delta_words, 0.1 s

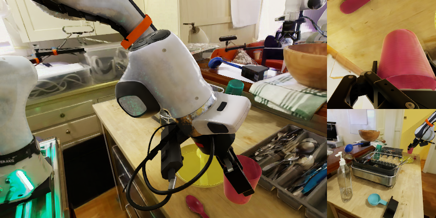R 149 325 310, 50 86 -1, 1 1 100, 74. Camera 427, -3 43 90, 100 6 0

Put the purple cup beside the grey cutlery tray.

R right 34 down 13 near 17 cw 2 tipright 1 close 40
